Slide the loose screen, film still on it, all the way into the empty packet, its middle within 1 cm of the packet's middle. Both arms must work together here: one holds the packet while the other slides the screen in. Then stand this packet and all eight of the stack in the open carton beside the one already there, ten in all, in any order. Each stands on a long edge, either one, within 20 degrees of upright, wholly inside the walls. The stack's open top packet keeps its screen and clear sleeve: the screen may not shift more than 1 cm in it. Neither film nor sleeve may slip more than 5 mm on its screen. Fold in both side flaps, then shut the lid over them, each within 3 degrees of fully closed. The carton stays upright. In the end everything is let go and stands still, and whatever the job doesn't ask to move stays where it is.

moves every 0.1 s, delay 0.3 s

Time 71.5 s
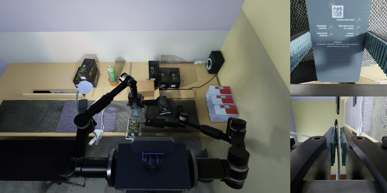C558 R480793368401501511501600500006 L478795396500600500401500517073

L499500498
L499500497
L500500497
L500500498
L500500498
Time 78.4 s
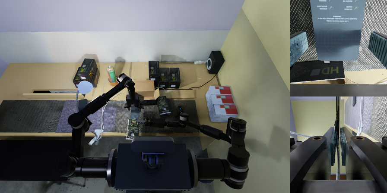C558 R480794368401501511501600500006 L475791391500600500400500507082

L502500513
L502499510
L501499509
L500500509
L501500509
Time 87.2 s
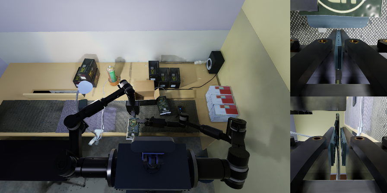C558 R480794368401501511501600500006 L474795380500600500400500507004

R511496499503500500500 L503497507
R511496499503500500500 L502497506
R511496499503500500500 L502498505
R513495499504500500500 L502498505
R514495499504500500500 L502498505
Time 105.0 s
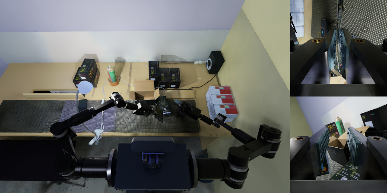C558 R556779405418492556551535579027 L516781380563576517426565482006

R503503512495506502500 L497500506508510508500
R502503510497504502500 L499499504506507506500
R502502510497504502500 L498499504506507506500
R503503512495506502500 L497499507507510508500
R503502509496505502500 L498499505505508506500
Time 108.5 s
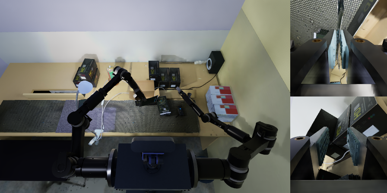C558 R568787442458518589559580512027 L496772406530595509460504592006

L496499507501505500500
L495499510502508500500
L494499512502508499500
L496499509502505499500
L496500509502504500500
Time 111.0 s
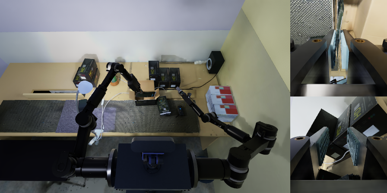C558 R568787442458518589559580512027 L489772424534593510493491599006

L500501502
L500501502
L500500502500501499500
L500500502
L499501503501501500500
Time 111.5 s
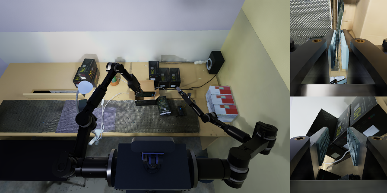C558 R568787442458518589559580512027 L489773424535593511495490599006

hold
hold
hold
hold
hold
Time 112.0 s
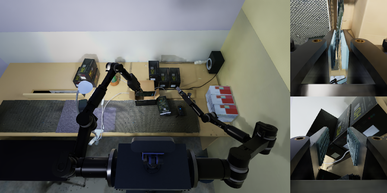C558 R568787442458518589559580512027 L489773426536593511496490599006

L499504501499500499500
L499509501499499497500
L500511501
L500512501
L501510500
L502508500
L504504500
L505502499
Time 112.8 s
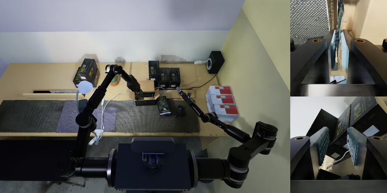C558 R568787442458518589559580512027 L489778426538592511495490599006

L504501499
L504500500
L501502501500501498500
L497505501499501496500
L495506502498500496500
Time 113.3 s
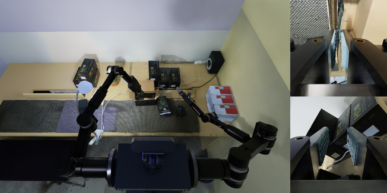C558 R568787442458518589559580512027 L491779426538592511496490599006

L496506502498500495500
L496506501499500496500
L497506500499500496500
L497507501499500497500
L497508501499500497500
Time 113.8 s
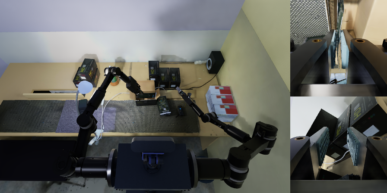C558 R568787442458518589559580512027 L489782427544589508496493600006

L497510501
L498512500
L499513500
L499512500
L500507499
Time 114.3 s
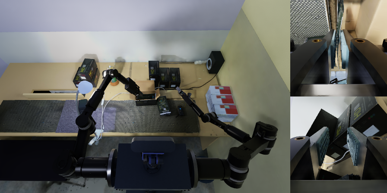C558 R568787442458518589559580512027 L488787427548587507496494600006

L500506500
L499508500
L500508500
L500507500
L500507500
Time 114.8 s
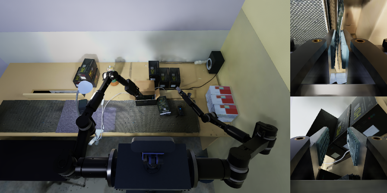C558 R568787442458518589559580512027 L488791427548587507496494600006

L500507500
L500505500
L500505500
L500505500
L500504500
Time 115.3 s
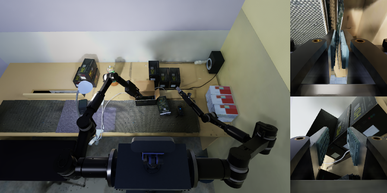C558 R568787442458518589559580512027 L488795427548587507496494600006

L500503500
L500504500
L500504499
L500502499
L499502500
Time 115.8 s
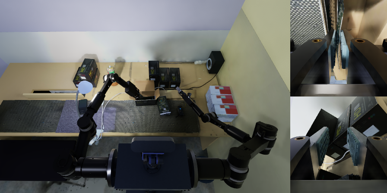C558 R568787442458518589559580512027 L488797427548587507496494600006

L500502501
L500502500
L500502500
L500503500
L500503500
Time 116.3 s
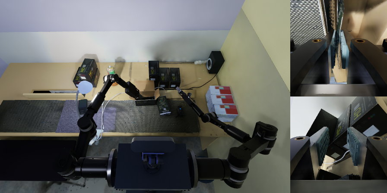C558 R568787442458518589559580512027 L488798427548587507496494600006

L500502500
L500502500
L500502500
L500502500
hold
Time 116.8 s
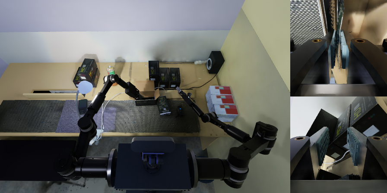C558 R568787442458518589559580512027 L488800427548587507496494600006

hold
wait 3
L500501500501500500507
L500501500501500500507
L500500500500500500506
hold
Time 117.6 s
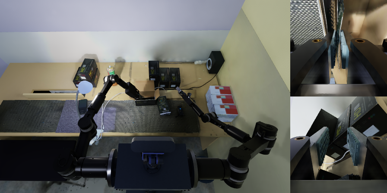C558 R568787442458518589559580512027 L488800427548587508497493600007

hold
hold
hold
hold
L499497500
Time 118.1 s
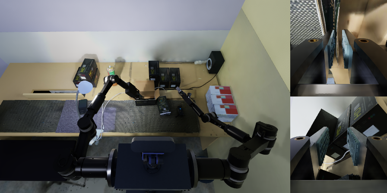C558 R568787442458518589559580512027 L488800427548587508496493600010

L497494499
L497491500
L498489500
L499488500
L499487500
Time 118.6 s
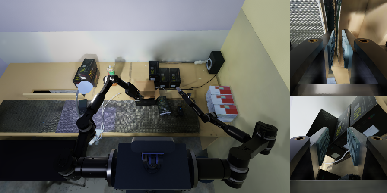C558 R568787442458518589559580512027 L487798427549587508496493600010

L500486500
L500486501
L500492501
L501491500
L501488500
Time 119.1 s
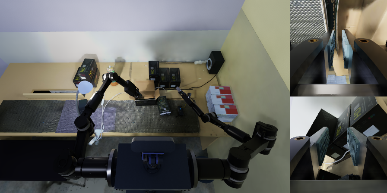C558 R568787442458518589559580512027 L487792427548587508496493600010

L501491501
L501497500
hold
hold
hold
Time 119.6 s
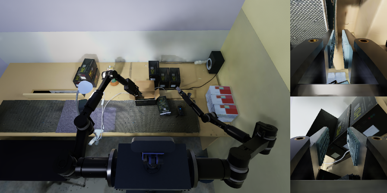C558 R568787442458518589559580512027 L487788427548587508496493600010

R499502502500500499500
R494509507499498494500
R487516513498496488500
R481521519497494483500
R476524522496491480500
R472524522496489477500
R470522520497487474500
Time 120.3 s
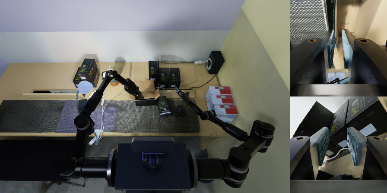C558 R564793447457528586571569513027 L487788427548587508496493600010

R468519516496485474500
R468515512495484474500
R468509506494484476500
R471503500496482476500
R474499495495483480500
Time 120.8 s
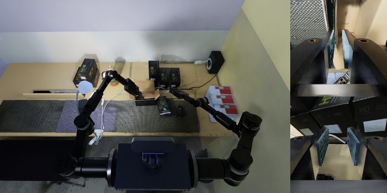C558 R550806456458556572590532528027 L487788427548587508496493600010

R478497492495485483500
R482494491496487486500
R487494492497490490500
R492496495498494495500
R496498498
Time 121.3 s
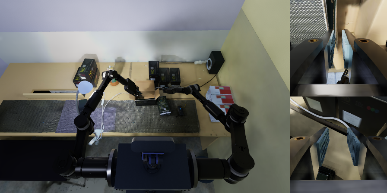C558 R539806454464576554584502554027 L487788427548587508496493600010

hold
hold
hold
hold
R499505501 L503501495496496498540
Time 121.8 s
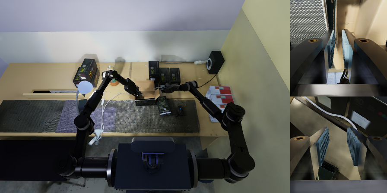C558 R537805453464579550581500558027 L487788427548587508496493600010

R498510502 L505502489492493497540
R498507502 L504501492494495498540
R497507502 L505501492494495498540
R497509503 L507501488492493497533
R497508501 L505501491494495498521
R497507502 L505501492494496498508
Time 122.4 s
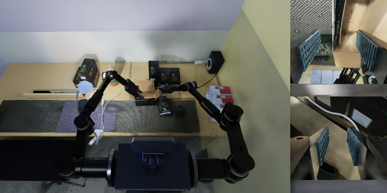C558 R536808454464579550581500558027 L489788424551586504487503599063

R497509503 L507502489492494497500
R497507501 L505502491494495498500
R498508501 L505501491493495498500
R497510501 L506501489491493497500
R497508500 L505502492494495498500
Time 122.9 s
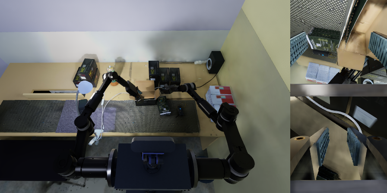C558 R535812455464579550581500558027 L492789419554584499477516596082

R498508499 L506502491494496498500
R498510499 L506501489491494497500
R498508499 L505501491493496498500
R498508499 L505502492494496498500
R498510500 L507502489491494498500
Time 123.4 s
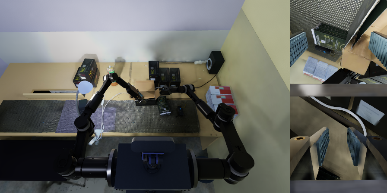C558 R534817455464579550581500558027 L495789413559581493468531589082

R498507500 L505501491493495499500
R498507499 L505501491494495498500
R498509499 L507501489491494497500
R499508499 L504501493493496498500
R500504494498500498500 L505501492494496499500
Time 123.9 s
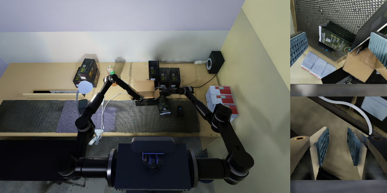C558 R533821455464579550581500558027 L498790408562578488461544581082

R502502490496500496500 L507502489491494498500
R501501492497499497500 L505501492493496498500
R501501492497500498500 L505501491493496499500
R502502490497500497500 L506501489491494499500
R502502492498500497500 L505501492493496499500
